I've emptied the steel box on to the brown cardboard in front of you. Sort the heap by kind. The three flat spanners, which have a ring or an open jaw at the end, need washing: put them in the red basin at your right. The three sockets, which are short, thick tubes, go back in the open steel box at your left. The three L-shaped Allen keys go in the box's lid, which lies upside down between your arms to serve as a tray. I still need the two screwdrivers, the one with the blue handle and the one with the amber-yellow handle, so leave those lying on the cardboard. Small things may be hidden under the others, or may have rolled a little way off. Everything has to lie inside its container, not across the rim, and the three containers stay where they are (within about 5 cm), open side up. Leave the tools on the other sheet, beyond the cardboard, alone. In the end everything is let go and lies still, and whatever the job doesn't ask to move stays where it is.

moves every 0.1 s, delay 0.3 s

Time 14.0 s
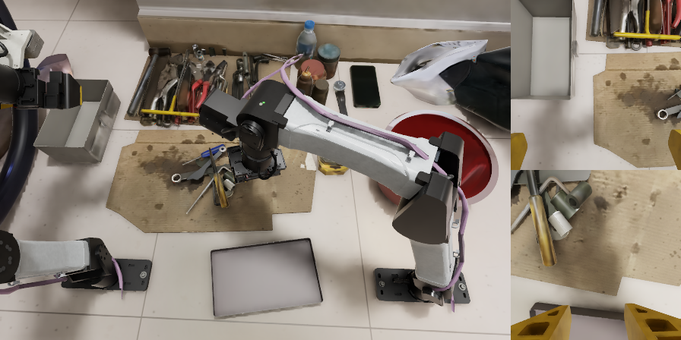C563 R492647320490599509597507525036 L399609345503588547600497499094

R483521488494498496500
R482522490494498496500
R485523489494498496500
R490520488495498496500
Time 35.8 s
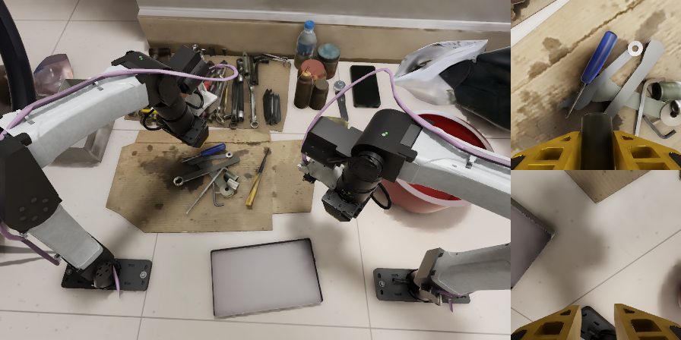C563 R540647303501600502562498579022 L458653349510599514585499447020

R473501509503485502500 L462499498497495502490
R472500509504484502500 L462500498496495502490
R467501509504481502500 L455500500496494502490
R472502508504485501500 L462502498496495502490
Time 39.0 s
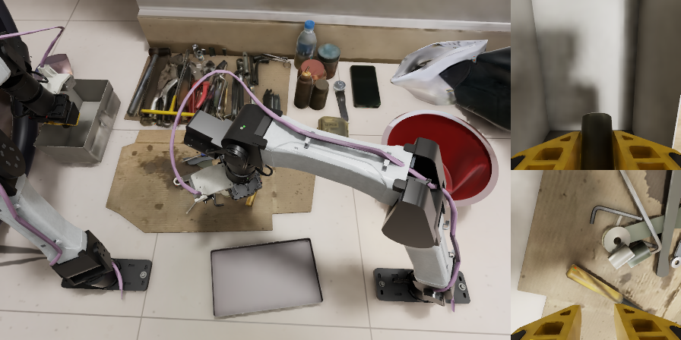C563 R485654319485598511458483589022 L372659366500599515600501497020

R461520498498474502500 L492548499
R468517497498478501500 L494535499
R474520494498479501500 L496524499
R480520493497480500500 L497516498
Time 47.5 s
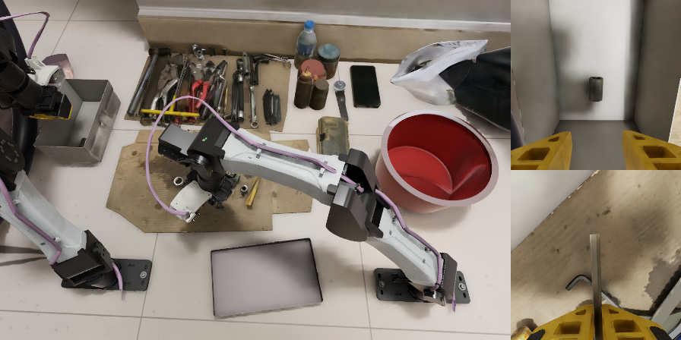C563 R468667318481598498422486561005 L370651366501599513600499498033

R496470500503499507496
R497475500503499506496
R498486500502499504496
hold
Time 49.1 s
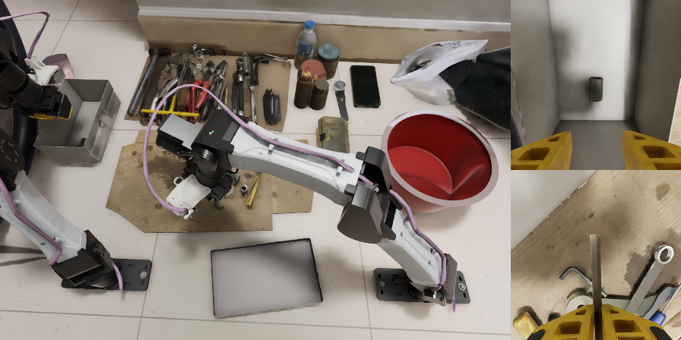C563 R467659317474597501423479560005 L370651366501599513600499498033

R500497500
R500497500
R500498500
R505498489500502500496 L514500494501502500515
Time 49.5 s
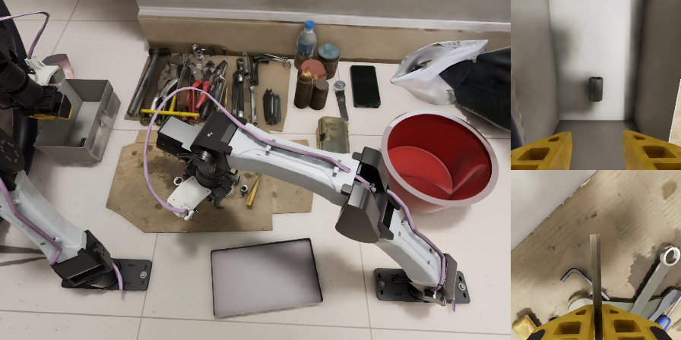C563 R467660317475597500422480560005 L370652366501599513600499498033

R510498478499504501496 L528500489502503500515
R515496468499505501496 L538497483503504500508
R511482466500506506496 L543485487507505502500
R506473469502507510496 L541480489510504502500
R502474480502507510496 L529483493509502502500
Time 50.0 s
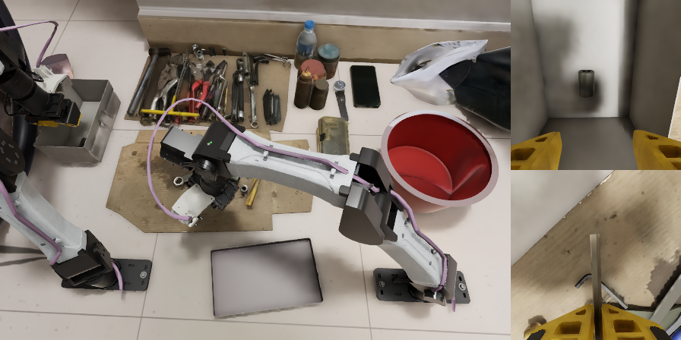C563 R472667311482598498421487561005 L376657361504600508600496495048

R504480480501508508496 L529487492507501501500
R506486477500509507496 L531490492506502501500
R512490471500509506496 L537491487506502500500
R508487475500508506496 L531488490506502501500
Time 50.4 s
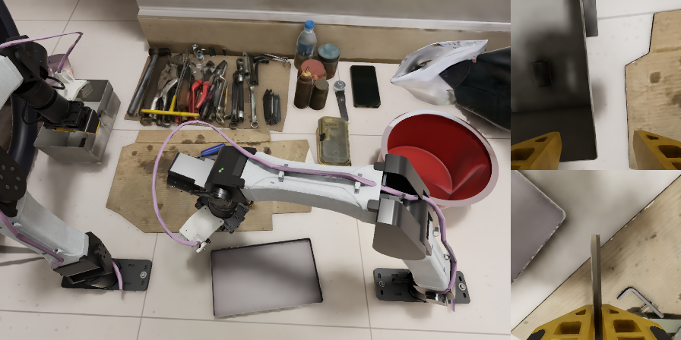C563 R475663301478597499424483563005 L388654357504599513599498489048

R506486476500508507496 L530487490507501501500
R505488477500509508496 L531489490507501501500
R511492472500509507496 L536491486506502500500
R507491477500508506496 L529490490506501501500
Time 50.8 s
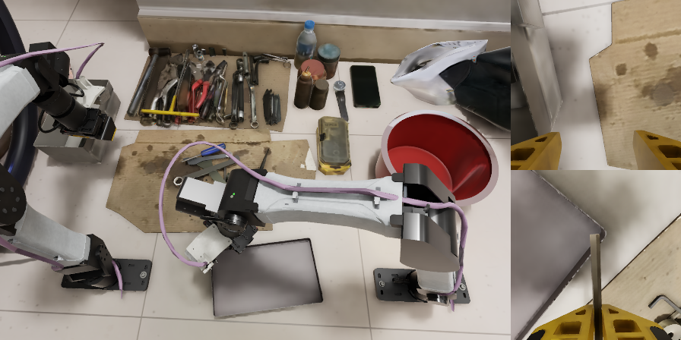C563 R479665292478597499427484567005 L400654353505599515599498484048

R505492477500508507496 L528490491507500501500
R505496478499509508496 L529491489507500501500
R510501474499509507496 L534492486506501501500
R506498479499508506496 L527491490506500501500
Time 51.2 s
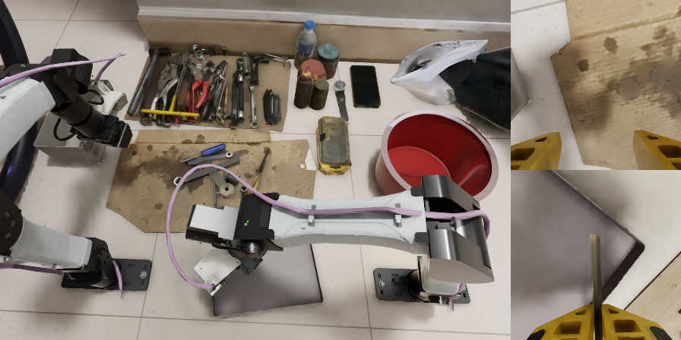C563 R484667283477597500430483570005 L412654348507598516598497478048

R500500483499508507496 L526491491506499501500
R498504487499509508496 L528492490506499501500
R502510486499509508496 L533493487507500501500
R500506488499507507496 L526492490507500500500
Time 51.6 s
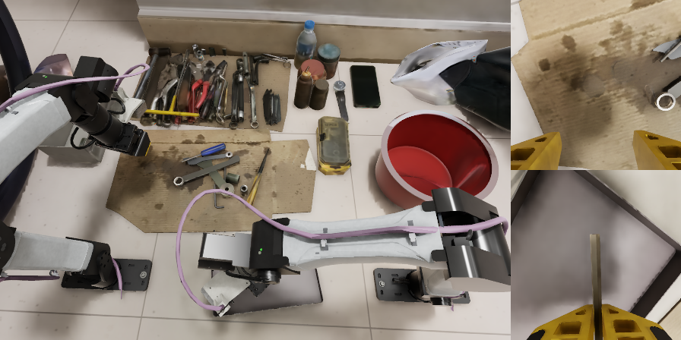C563 R488671274476597500433484573005 L423654343509598518596496473048

R495502493500506508496 L525492491507499500500
R490499498500506508496 L527491492507498500500
R492503499500505507496 L534492489507500500500
R494502499500504506496 L527492492507499500500
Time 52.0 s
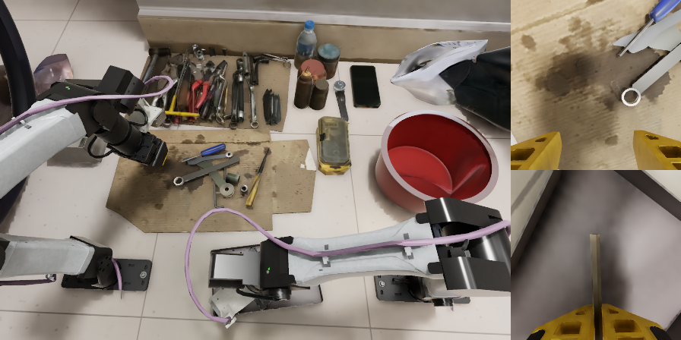C563 R491678270476597500437484576005 L434654338510598519595496468048

R495500499500503505496 L525493493507498500500
R495497500500503504496 L527493493507498500500
R495496500499502504496 L533495491508499500500
R495496500499502504496 L527495494507499499500
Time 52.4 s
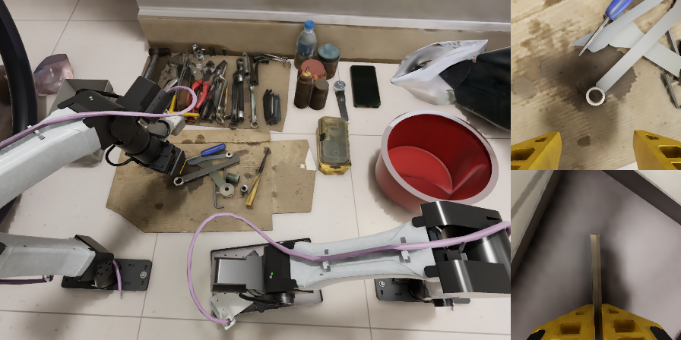C563 R491680270473596502439481577005 L445654333511597520593497463048

R495496500499502504496 L528498497507498499500
R495496500499502503496 L530499498507498499500
R496497499499501503496 L537501496507499499500
R496497499499501503496 L531498498507499498500
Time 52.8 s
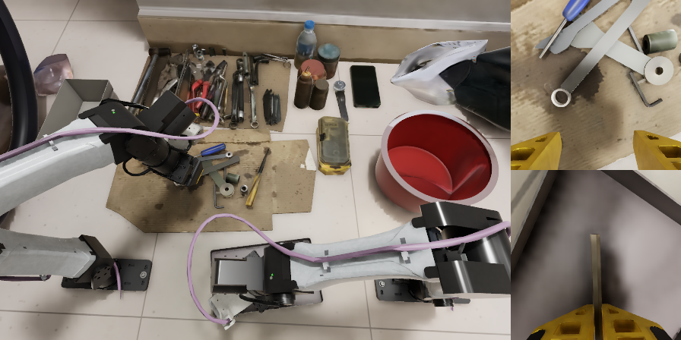C563 R490680270472596503440481578005 L456654328513597522591497459048

R497497499 L530498503508498497500
R497498499 L530497507509498496500
R498499499 L531499508508499497500
L530498507508500496500
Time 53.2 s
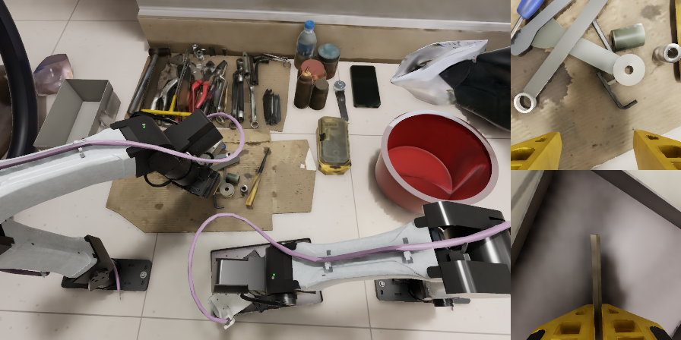C563 R490679270470595503442479579005 L465659323512597522589499455048

L525494509508499496500
L519494511508498496500
L515495513508498496500
L512496514507498497500
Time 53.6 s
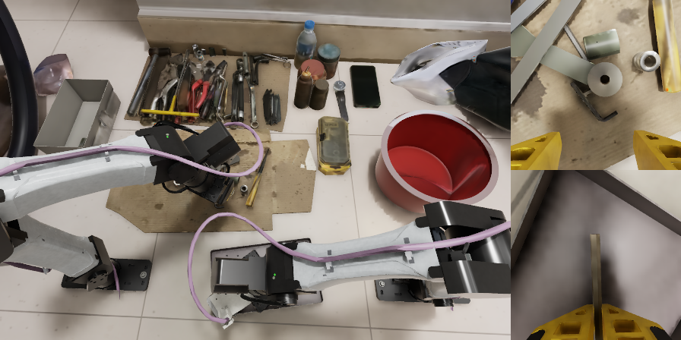C563 R489679270469595503442479579005 L472663321513597523588499453048

L511497512507498497500
L509498511506499498500
L508499510506499498500
L507501509506499499500
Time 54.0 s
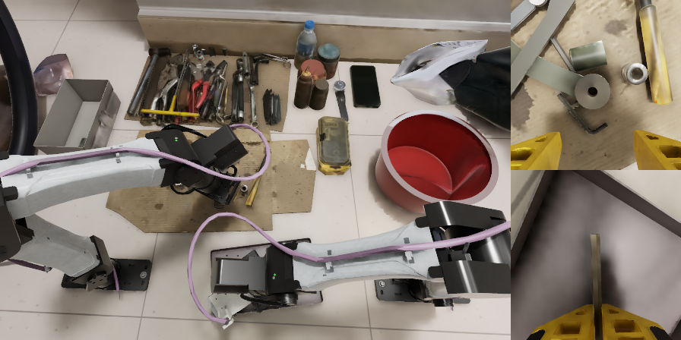C563 R489679270469595503442479579005 L475664323515596524588498453048

L505500508505499499500
L503498507505499500500
L501497506505499500500
L500496506505499500500
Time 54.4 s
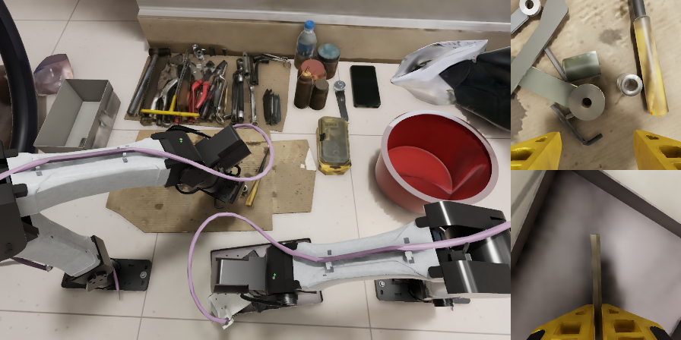C563 R489679270469595503442479579005 L478666324516595525588497453048

L500496506504499500500
L500496506504499500500
L500495505504499500500
L500496504503499500500
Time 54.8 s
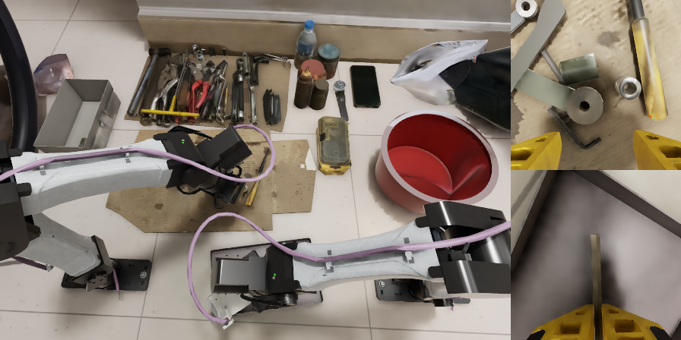C563 R489679270469595502442479579005 L478666324517595526588498453048

L500497502
L501497501
L501497500
L501497500
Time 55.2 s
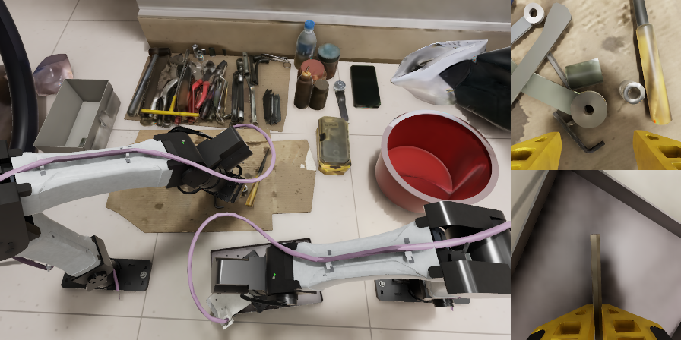C563 R489679270469595502442479579005 L478666325515594529589500454048

L501497500
L501497500
L501497500
L501497500
L501497500
L501498500
L501498500
L501498500
L501498500
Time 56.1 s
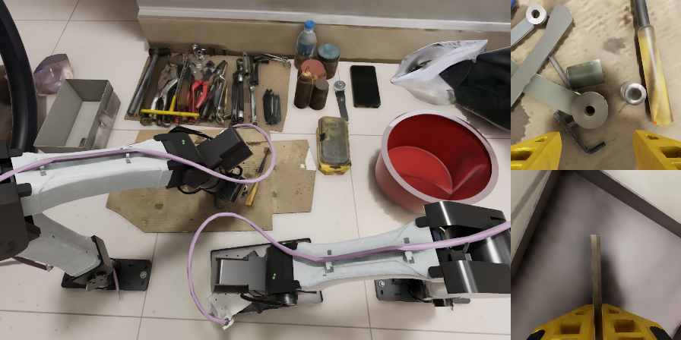C563 R489679269469595502442480579005 L478665325516594529589500454048

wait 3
R500500501500500500514 L502504508495496502506
R500500501500500500514 L503509515490492504506
R500500501500500499511 L504516520485489506500
L498526521481487509500
R501492501 L494531513479487510500
R502485501 L494532507479488509500
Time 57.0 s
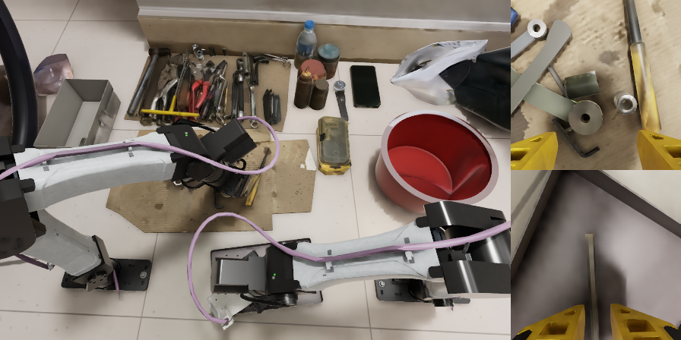C563 R489679269469595502442480579017 L481664330515595527591497459053

R502475500 L493530499483492507500
R502468500 L492528495488495505500
R503466500 L492524492491498504500
R504474501 L493520494494498503500
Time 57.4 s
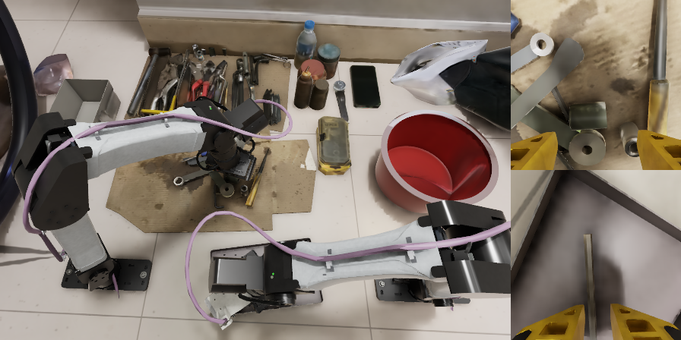C563 R489676269471596502442481579017 L482670336506599513596498471053

R505480500 L493521495494499503500
R506484500 L493522496495499504500
R505483500 L492524496495499504500
R503481501 L491524496495499504500
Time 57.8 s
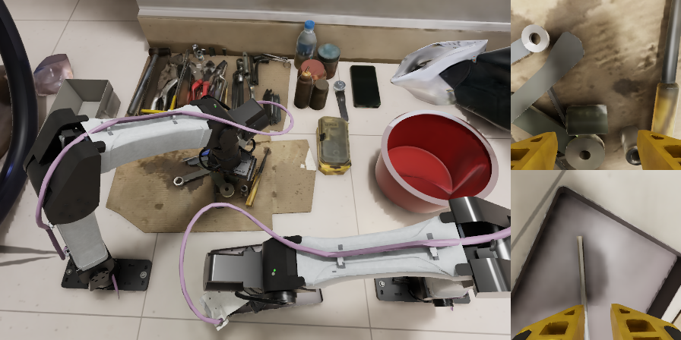C563 R488668269470595502442480579017 L482671336506599511596497472053

R502481501 L491523495495499504500
R502482500 L491523495495499504500
R502484500 L491522495495499504500
R502487500 L491524495495499504500
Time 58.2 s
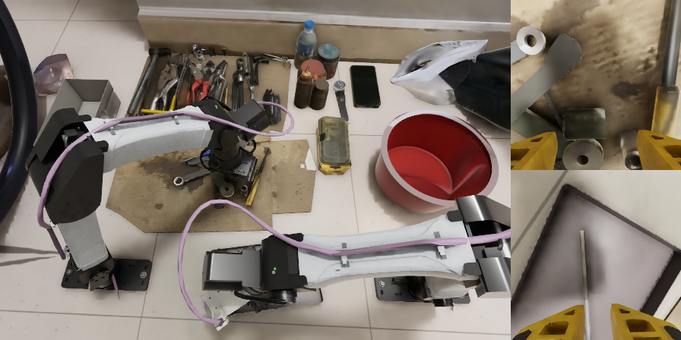C563 R489665269471596502441481579017 L482673336506599511596497472053

R501490500 L491525495495499504500
R501492500 L490525495494499505500
R501492501 L490523495494499505500
R500492501 L491521495495499504500
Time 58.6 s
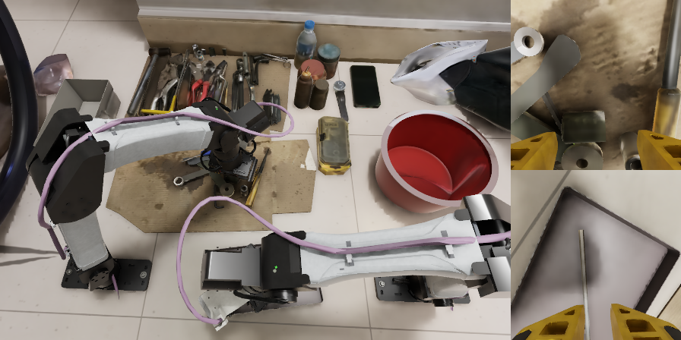C563 R489663269472596502441481579017 L483674336507599511596497472053

R500492500 L491519495495499504500
R500493500 L491518495495499504500
R500495500 L491516496496499504500
R500498500 L494511496497499502500
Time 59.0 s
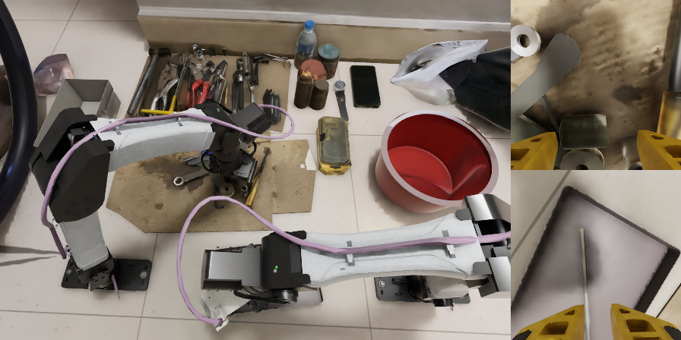C563 R489663269471596502441481579017 L482675336506599510596497472053

L497504498
hold
hold
hold
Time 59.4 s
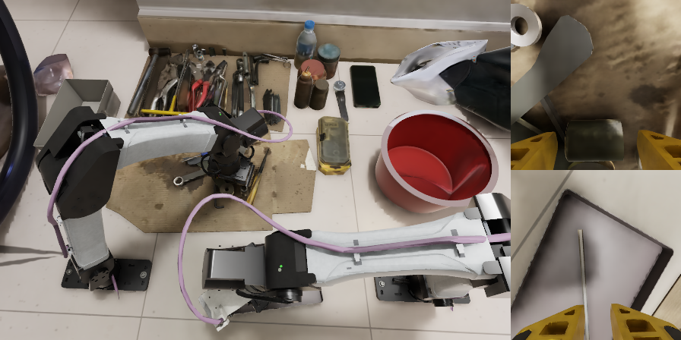C563 R489661269470595502442480579017 L480679335502600506596500473053

L500500500500500500460
L500500500500500500460
L500499500500500500465
L500499500500500500468
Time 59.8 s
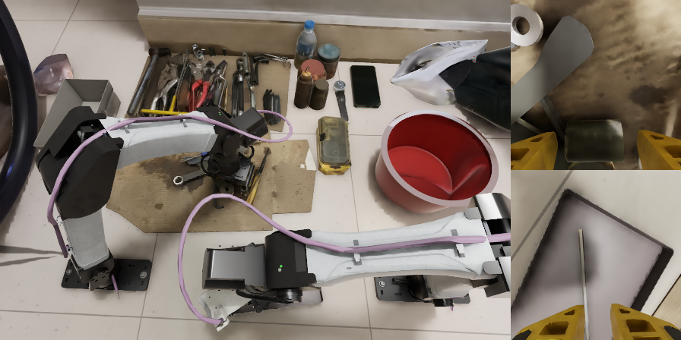C563 R489661269470595502442480579017 L480680335503600506596499473035

L500499500500500500468
L500499500500500500468
L500494500
L500488500
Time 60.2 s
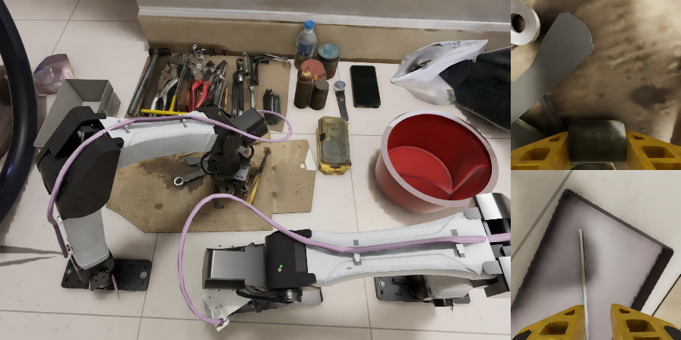C563 R489661269470595502442480579017 L480680335503600506596499473032

L500478500
L501469501
L495457505
L489449508
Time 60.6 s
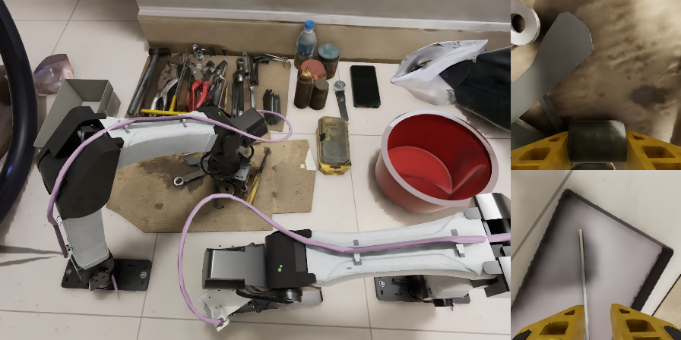C563 R489661269470595502442480579017 L480679334502600505596499473032

L477447511
L470449513502502499490
L477463508502503499490
L488476503501504500490
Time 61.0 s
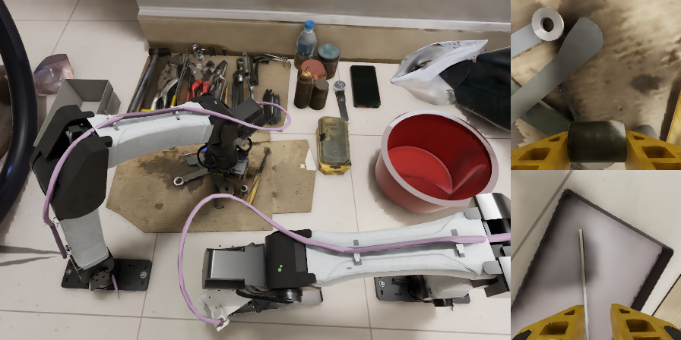C563 R489661269470595502442480579017 L477670337502600505597499475032

L498484499501504499490
L501487499502504499490
L504486500503504498490
L504486501503503498490
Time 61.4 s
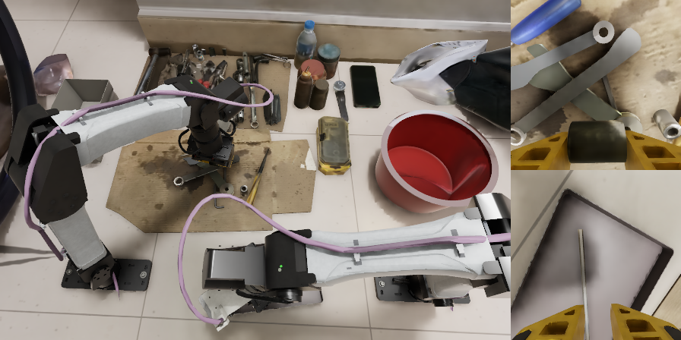C563 R489661269470595502442480579017 L470664339501600504597500476032

L503487502503502498490
L503489502503502498490
L501494501
hold
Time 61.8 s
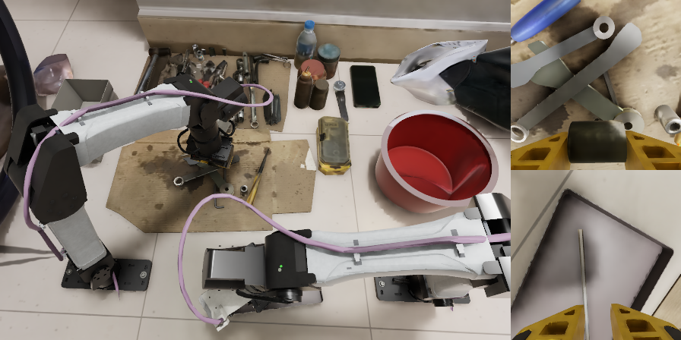C563 R489661269470595502442480579017 L471662339502600505597499475032

hold
hold
hold
L487498505500499501490
